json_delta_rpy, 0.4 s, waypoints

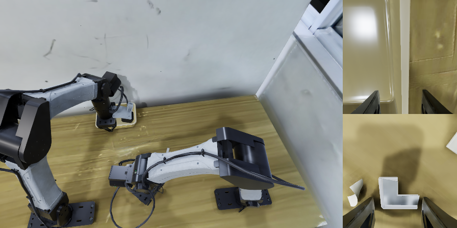R 53 21 13, -1 -3 -100, 73 -68 1, 48. L 316 173 49, -2 0 -100, -100 -5 1, 41. Camera -79 3 729, 54 -11 -84, -10 -99 6

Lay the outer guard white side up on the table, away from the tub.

{"right": {"position": {"x": 1.0, "y": -2.1, "z": -4.0}, "rotation": {"roll": 0.0, "pitch": 0.0, "yaw": -0.2}, "grip": 0.48}, "left": {"position": {"x": -2.0, "y": 1.4, "z": -3.1}, "rotation": {"roll": 0.4, "pitch": 0.5, "yaw": 0.8}, "grip": 0.41}}
